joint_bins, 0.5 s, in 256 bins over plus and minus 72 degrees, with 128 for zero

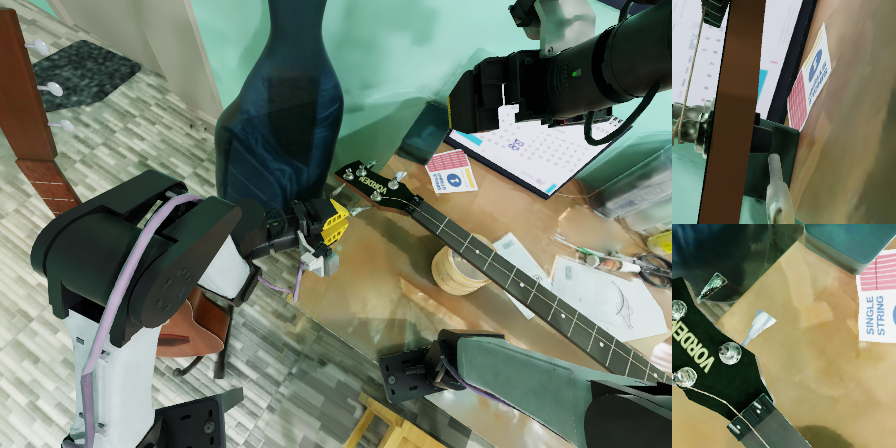R joints -13 76 98 -82 -7 -11, 277 -277 309, 50 0 -87, -1 -100 0, 94. L joints -36 131 38 88 46 71, 281 -117 56, 14 -99 -5, -38 -1 -92, 20. Camera 60 -3 564, 38 -18 -91, -21 -97 10

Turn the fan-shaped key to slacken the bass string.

128 128 128 128 128 128 255 125 129 134 124 126 128 38
